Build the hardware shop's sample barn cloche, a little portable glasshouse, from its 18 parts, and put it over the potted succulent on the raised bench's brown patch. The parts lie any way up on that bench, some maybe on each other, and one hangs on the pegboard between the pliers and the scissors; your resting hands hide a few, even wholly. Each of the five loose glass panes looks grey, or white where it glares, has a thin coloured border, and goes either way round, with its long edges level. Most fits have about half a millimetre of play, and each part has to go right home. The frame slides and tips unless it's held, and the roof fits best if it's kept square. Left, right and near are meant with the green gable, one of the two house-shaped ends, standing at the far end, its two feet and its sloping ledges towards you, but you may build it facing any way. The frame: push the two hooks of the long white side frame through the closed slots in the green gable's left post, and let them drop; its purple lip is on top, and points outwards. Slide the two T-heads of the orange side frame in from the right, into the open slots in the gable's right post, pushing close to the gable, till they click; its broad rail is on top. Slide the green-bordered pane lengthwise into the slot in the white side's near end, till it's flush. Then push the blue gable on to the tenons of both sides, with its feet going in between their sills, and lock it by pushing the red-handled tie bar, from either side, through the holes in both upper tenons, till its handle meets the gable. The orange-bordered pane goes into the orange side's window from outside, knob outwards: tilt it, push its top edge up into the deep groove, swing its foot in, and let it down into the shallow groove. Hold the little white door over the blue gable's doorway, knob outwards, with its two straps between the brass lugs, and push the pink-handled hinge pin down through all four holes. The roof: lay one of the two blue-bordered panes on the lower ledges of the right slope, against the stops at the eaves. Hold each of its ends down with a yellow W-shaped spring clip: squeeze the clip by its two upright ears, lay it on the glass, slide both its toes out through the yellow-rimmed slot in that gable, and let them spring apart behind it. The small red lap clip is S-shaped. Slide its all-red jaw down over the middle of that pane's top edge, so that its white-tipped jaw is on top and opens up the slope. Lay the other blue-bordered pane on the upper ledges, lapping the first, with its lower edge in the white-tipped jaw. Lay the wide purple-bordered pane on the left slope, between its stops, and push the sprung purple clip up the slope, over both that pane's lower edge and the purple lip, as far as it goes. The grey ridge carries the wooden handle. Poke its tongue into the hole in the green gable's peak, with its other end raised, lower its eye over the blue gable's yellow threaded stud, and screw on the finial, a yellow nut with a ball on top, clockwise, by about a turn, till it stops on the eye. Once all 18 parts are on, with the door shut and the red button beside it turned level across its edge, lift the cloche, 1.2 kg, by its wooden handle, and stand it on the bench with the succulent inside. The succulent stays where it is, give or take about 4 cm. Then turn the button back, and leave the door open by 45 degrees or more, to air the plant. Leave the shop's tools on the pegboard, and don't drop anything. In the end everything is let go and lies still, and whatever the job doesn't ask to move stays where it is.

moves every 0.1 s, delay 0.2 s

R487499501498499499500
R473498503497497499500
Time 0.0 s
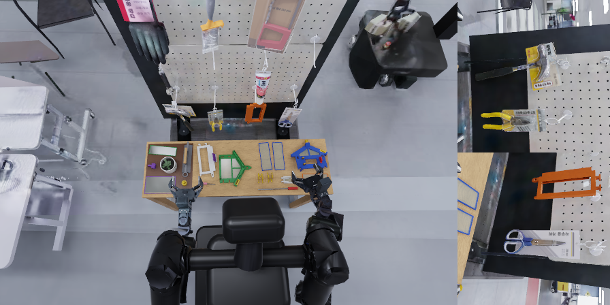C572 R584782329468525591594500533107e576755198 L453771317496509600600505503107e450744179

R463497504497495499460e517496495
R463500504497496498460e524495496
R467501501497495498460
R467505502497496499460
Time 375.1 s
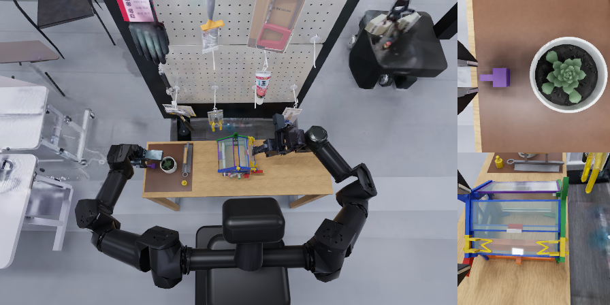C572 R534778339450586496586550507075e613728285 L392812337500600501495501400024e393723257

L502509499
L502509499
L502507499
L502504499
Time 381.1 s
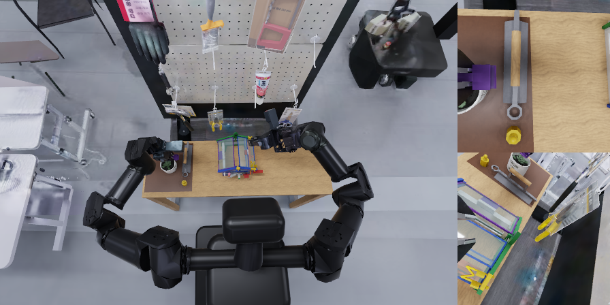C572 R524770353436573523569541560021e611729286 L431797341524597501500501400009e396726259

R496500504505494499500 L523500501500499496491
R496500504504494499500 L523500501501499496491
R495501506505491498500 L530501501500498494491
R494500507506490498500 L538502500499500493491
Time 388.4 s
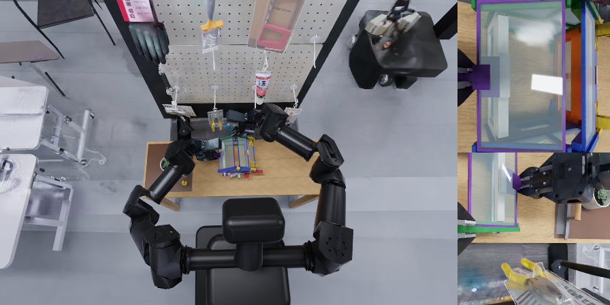C572 R506786368450587497494500600008e584716305 L484807345552585503506500400009e419745268

R499502498 L504497501
R499502498 L504497501
R499502498 L504497501
R499502498 L503497501
R499502498 L503497501
R499502498 L503497501
R499502498 L503497501
R499502498 L503497501
R499502498 L503497501
R499502498 L502498501
R499502498 L502498501
R499502498 L502498501
R499502498 L502498501
R499502498 L502498501
R499502498 L502498501
R499502498 L502498501
R499502498 L502498501
R499502498 L502498501
R499502498 L502498501
R499502498 L501498501
R499501499 L501499500
R500500500 L501500500
R500500500500500500519 L501500500500500500521
R499500499500500500519 L501500500500500500521
R499500499500500500514 L499501499500500500517
L497503498499499501505
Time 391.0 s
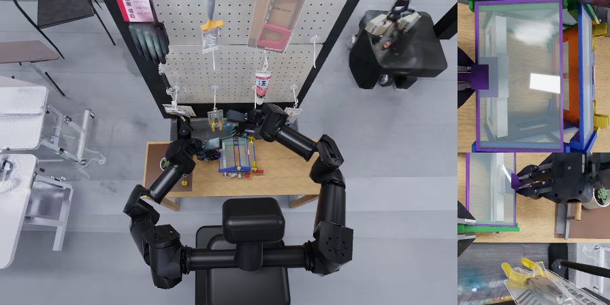C572 R506786368450587497494500600024e584716305 L485806346553585503505501400027e419745269

L496504498
L497504498
L497504498
L497504498
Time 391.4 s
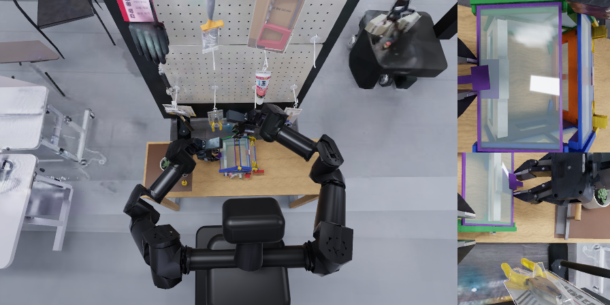C572 R506786368450587497494500600025e584716305 L485806346552585503506500400029e419745269

L497504498
L497504498
L497504498
L497504498
L497503498
L497502499
L497501500
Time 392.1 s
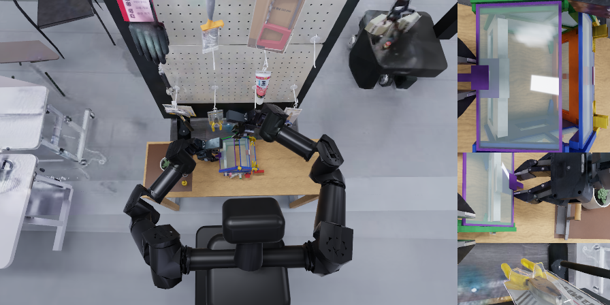C572 R506786368450587497494500600025e584716305 L485806345552585503506500400029e419745269

L497501500
L498501500
hold
hold
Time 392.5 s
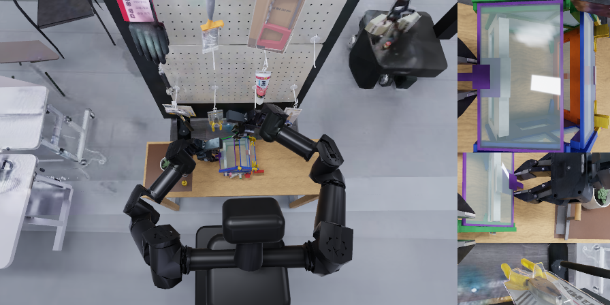C572 R506786368450587497494500600025e585715305 L485807345552585503506500400029e419745268

hold
R506491500 L493491500
R511481500 L487480500500501500500
R516474501 L487479501502503501500
R517473499 L490484502503504501500
R521474495 L493489501502505501500
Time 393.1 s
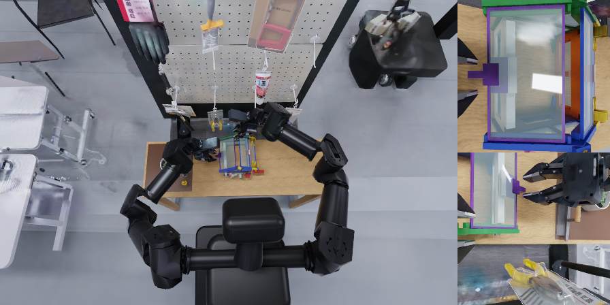C572 R510781367450587496494501600025e589713305 L481801345551586502504500400029e416743268

R524474493 L493491501502505502500
R520479494 L495493501503505502500
R521483493 L493492501504508503500
R526484489 L490490500505511505500
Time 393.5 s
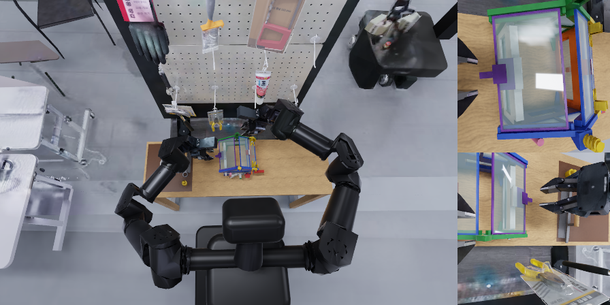C572 R519771365450587497494500600025e599709303 L478798344549587501497503400029e413740268

R522488493 L492491502504509504500
R518492495 L492491501505511504500
R518494492 L488490501506514506500
R523497493e518503486 L486489501507515507500
